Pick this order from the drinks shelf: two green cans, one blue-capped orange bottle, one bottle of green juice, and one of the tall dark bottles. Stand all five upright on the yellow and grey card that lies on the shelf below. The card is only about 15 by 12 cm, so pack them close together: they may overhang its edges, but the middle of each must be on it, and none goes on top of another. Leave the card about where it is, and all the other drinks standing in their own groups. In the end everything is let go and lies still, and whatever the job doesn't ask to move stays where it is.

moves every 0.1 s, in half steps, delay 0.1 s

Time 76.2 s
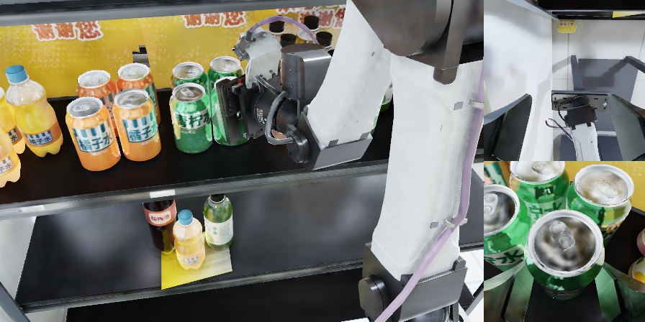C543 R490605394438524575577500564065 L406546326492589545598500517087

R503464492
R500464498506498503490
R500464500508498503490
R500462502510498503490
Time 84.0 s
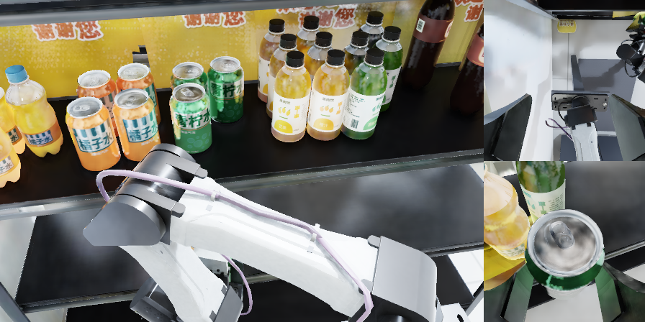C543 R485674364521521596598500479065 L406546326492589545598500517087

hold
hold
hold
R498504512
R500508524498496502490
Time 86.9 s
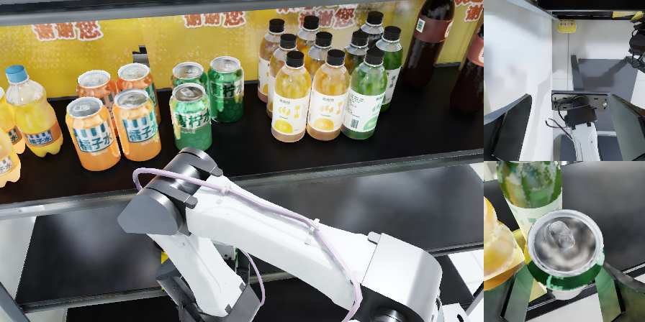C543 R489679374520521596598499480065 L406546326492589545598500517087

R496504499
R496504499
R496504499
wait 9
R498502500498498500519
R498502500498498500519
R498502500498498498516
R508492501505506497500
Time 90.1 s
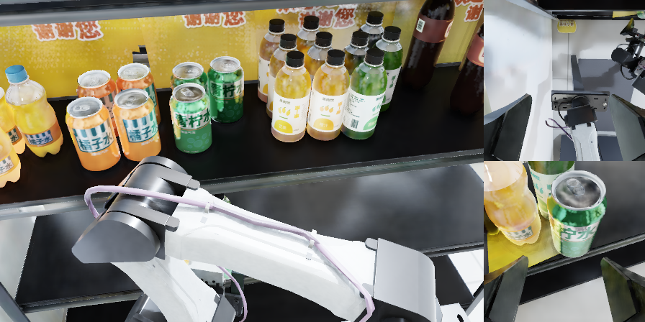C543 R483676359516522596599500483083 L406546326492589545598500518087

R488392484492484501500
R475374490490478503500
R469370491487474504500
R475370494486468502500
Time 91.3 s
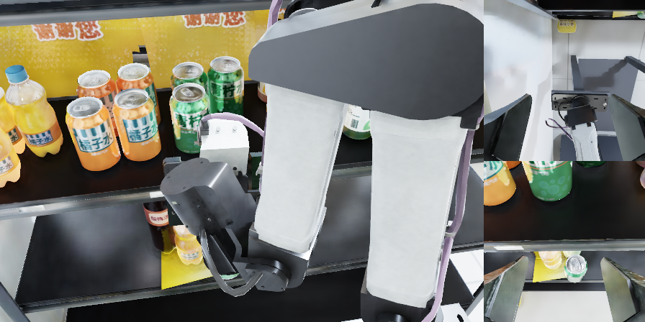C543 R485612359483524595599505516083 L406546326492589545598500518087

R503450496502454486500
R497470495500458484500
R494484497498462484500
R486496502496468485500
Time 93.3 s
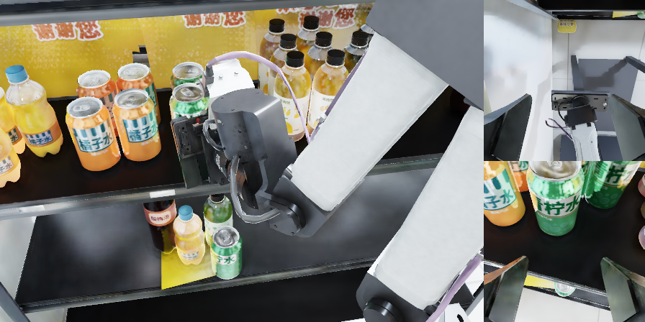C543 R485604370465527590593497537083 L406546326492589545598500518087

R473478504505490509500
R477482505505490509500
R483488504503492507500
R492496501
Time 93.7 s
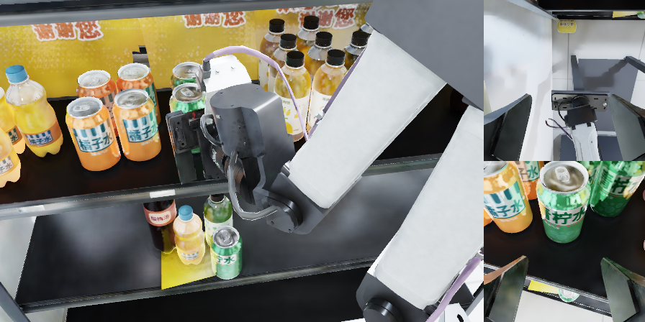C543 R483602371461524589591499540083 L406546326492589545598500518087

hold
hold
hold
hold
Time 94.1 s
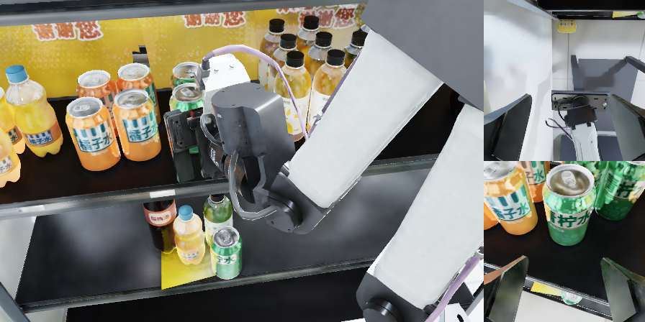C543 R482601371459523588591500542083 L406546326492589545598500518087

hold
R490494515504498501500
R475486531510494503500
R466496550508494503500
R465506560504496503500
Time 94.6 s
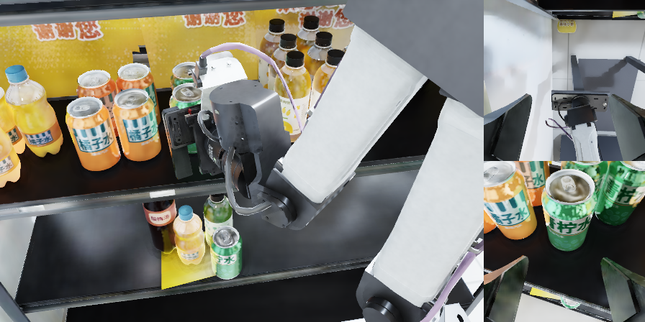C543 R480602374458522588590500543083 L406546326492589545598500518087

R469514558500498500500
R474518551498500500500
R480520542
R484522538496500499500
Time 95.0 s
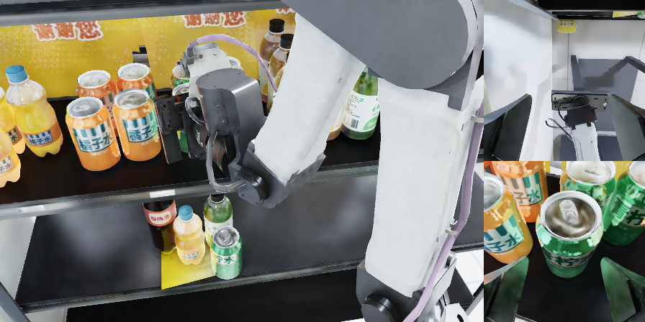C543 R476604384459522588591500542083 L406546326492589545598500518087

R489520533496502499500
R490514529
R496512516498502500500
R501512506
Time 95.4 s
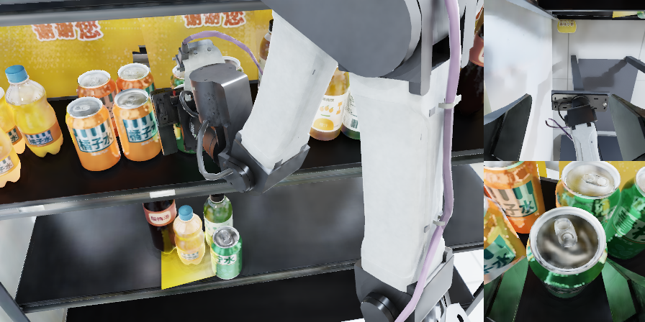C543 R474606390460522589591500541083 L406546326492589545598500518087

R502510500
R502506498
R500506498
R500506498
R500506498498502500460
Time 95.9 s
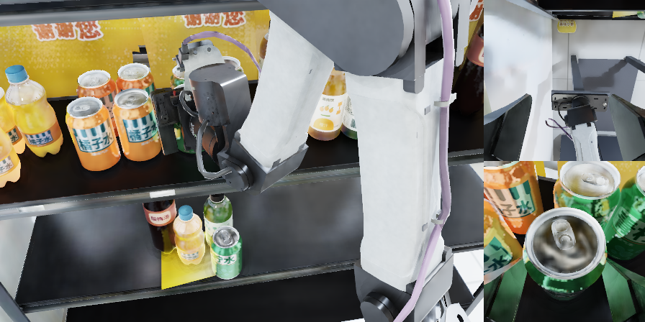C543 R474607391460523589591500541083 L406546326492589545598500518087

R500506498498502500460
R500506498498502500460
R500506498498500500460
R498506498498500500460
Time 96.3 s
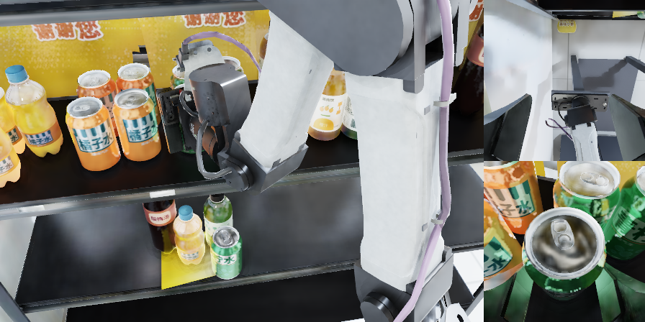C543 R474607391460523589591500541065 L406546326492589545598500518087

R498506498498500498460
R500492498
R501478496
R503464492
R506452489
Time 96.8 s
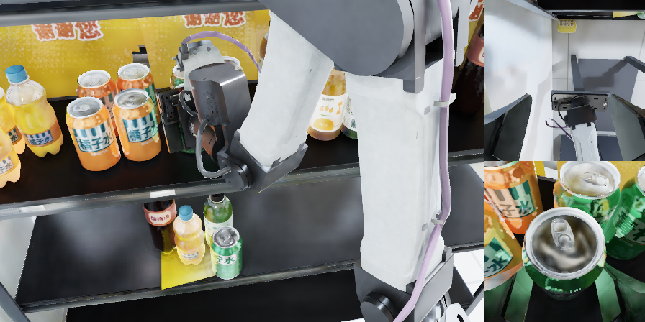C543 R474607391461524589591500541065 L406546326492589545598500518087

R507454491
R503454496503502505490
R500454502507502507490
R497454504509502507490
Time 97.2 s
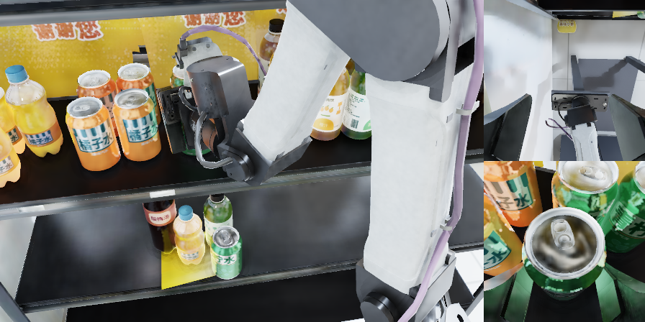C543 R475607389462529588591498541065 L406546326492589545598500518087

R497454504509502507490
R497454504509502509490
R495456505511502510490
R495456507511502510490
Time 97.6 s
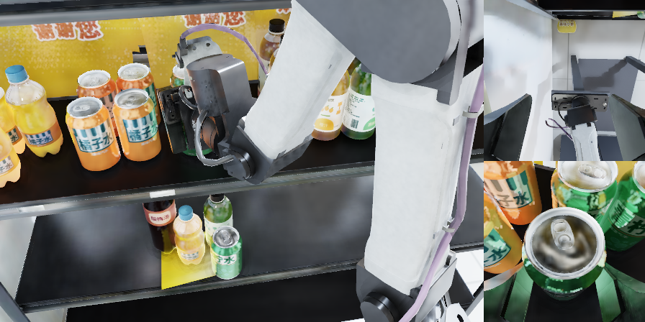C543 R476606389462530587591498541065 L406546326492589545598500518087

R495464507511502510490
R495472507509502507490
R495480505507500505490
R495484505505500505490
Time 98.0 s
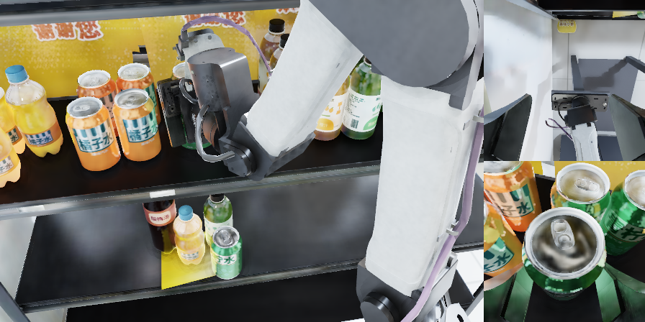C543 R476603389462527588592498540065 L406546326492589545598500518087

R493486503505500505490
R495490503
R496492501
hold
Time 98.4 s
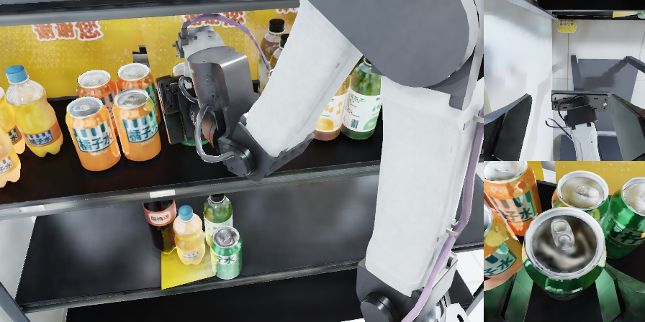C543 R475601390462525589592499540065 L406546326492589545598500518087

hold
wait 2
R509500483
R515500466
R524500449
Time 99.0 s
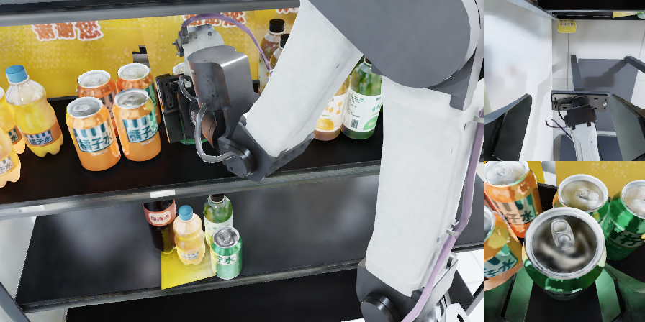C543 R475600389461524589592500540065 L406546326492589545598500518087

R529500440
R522504432
R513506427500504498490
R501512421498508498490
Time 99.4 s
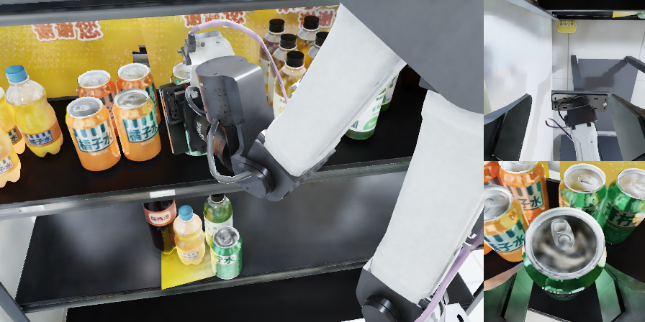C543 R477598379460522589591500541065 L406546326492589545598500518087

R500514419498510498490
R501516421498514498490
R507520422499518496490
R512532429497522493490
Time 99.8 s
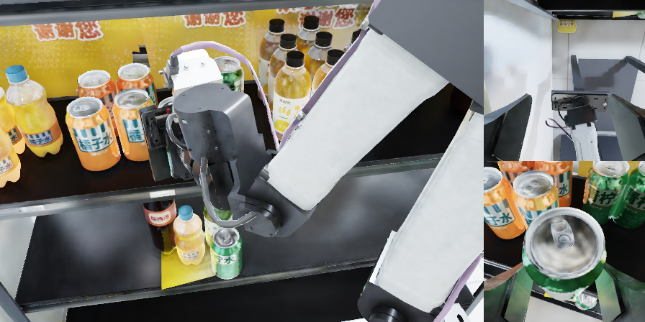C543 R472596365458519589591502542065 L406546326492589545598500518087

R516544436497522490490
R521560453496524487490
R523576465494524483490
R521600479493526481490
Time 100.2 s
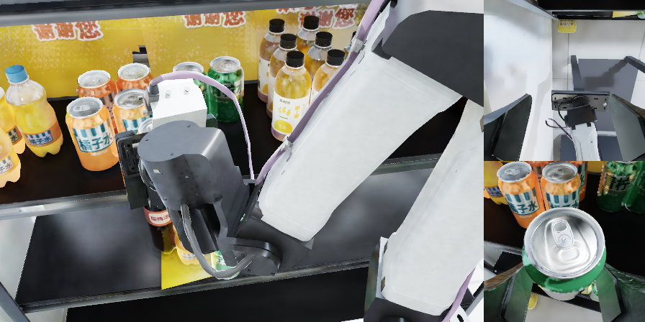C543 R468597353461516591592505539065 L406546326492589545598500518087

R512606486494524483490
R503604492496524487490
R496596497497522493490
R496592501499522496490
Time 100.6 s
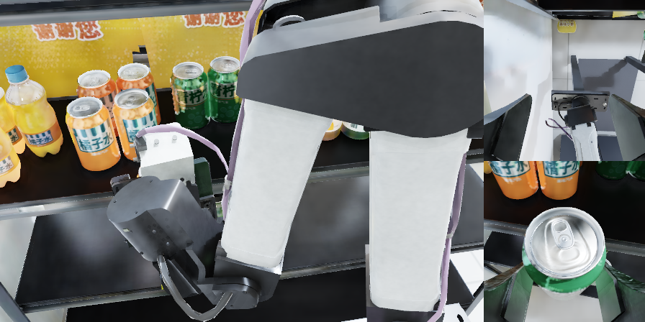C543 R466612350469522593595501531065 L406546326492589545598500518087

R500598502499522494490
R506604503499522490490
R512608504500520488490
R518608505500520486490
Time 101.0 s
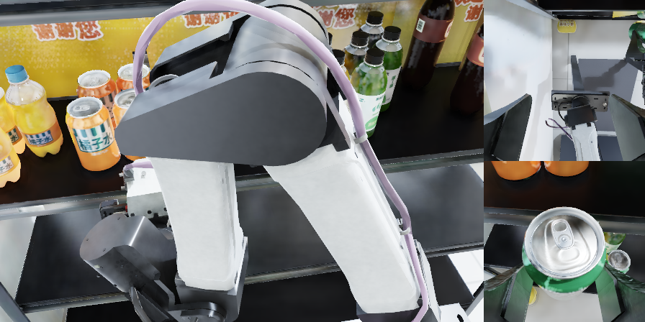C543 R461624350475522594597505525065 L406546326492589545598500518087

R524610503500520486490
R528612504502520484490
R532614505503518482490
R536616505503518478490
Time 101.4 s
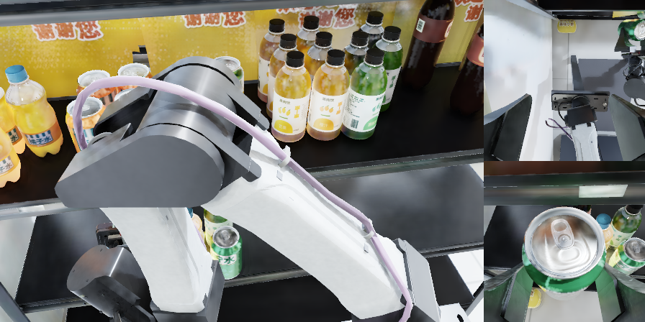C543 R456637350479522595598508519065 L406546326492589545598500518087

R539616508503518478490
R541616508503518478490
R547618507503518476490
R553616510502518474490
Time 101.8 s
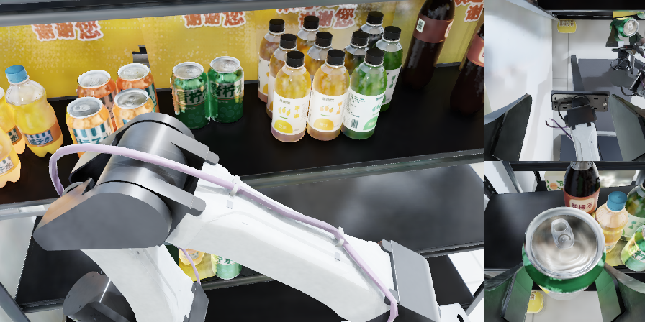C543 R453651351483521596598510515065 L406546326492589545598500518087

R557610510502516472490
R563592509502514470490
R569586512503514468490
R571578514503516468490
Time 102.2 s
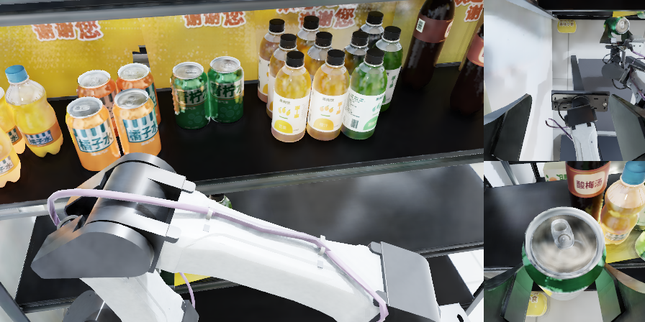C543 R450662352485521597598512513065 L406546326492589545598500518087

R567574514503516468490
R569568514501514468490
R577562513501514466490
R585560516499514464490
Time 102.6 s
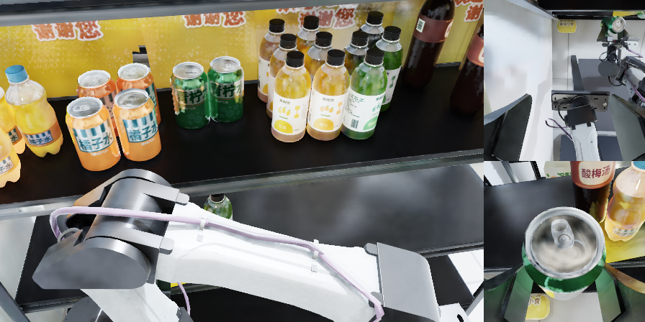C543 R448666353486520597598515512065 L406546326492589545598500518087

R584562518500514462490
R580560520499514464490
R578562520499514464490
R578562518500512462490
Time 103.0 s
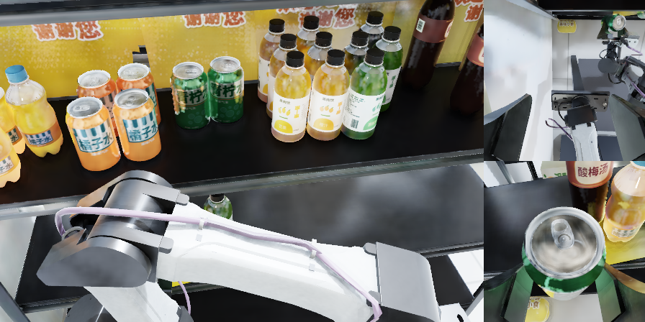C543 R448668355488519597598515509065 L406546326492589545598500518087

R579558512500510462490
R580554508498510461490
R578550505497510463490
R576548505499510464490
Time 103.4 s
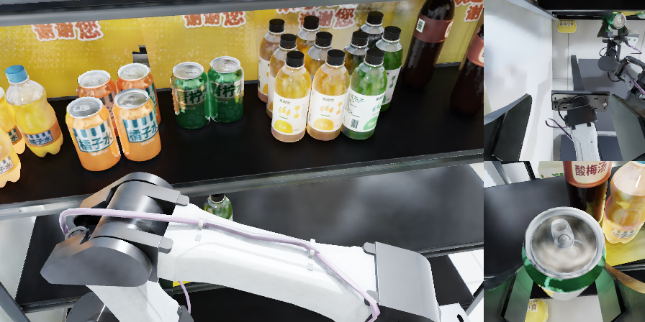C543 R449669356489519597599514508065 L406546326492589545598500518087

R576548505499508464490
R574548505499508464490
R570544502499508467490
R552530502498508473490
R535516497499504480490
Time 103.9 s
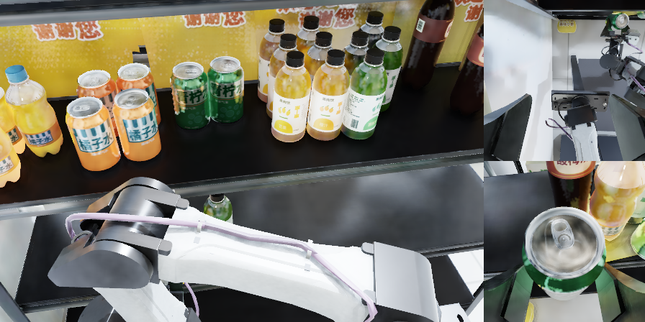C543 R454674357493520598600506506065 L406546326492589545598500518087

R521510495498502486490
R513506496499500492490
R507504497
hold
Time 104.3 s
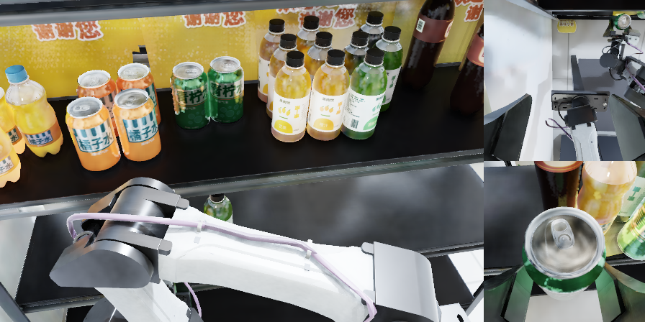C543 R458675357496521598600500504065 L406546326492589545598500518087

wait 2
R498504512
R498508524498502500490
R495510536
R488508543
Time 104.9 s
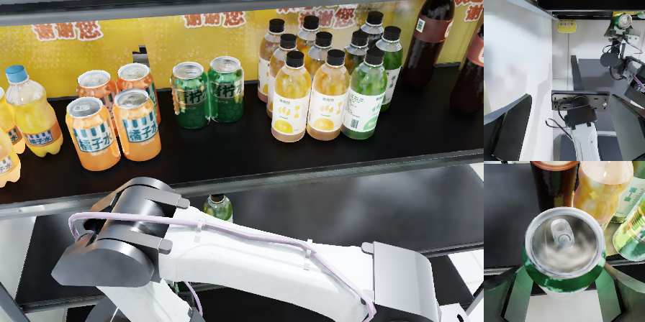C543 R459676359498521598600496503065 L406546326492589545598500518087

R480506538497498506490
R475504531497494508490
R472502526499492510490
R470502526498492512490
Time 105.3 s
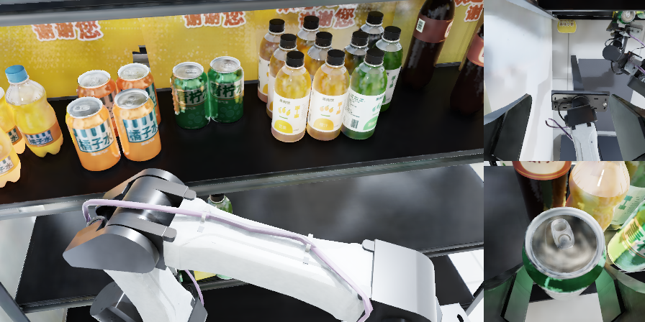C543 R461677364501522598600494500065 L406546326492589545598500518087

R471500520498492512490
R471502518498492512490
R471506516500492514490
R470508514500492514490
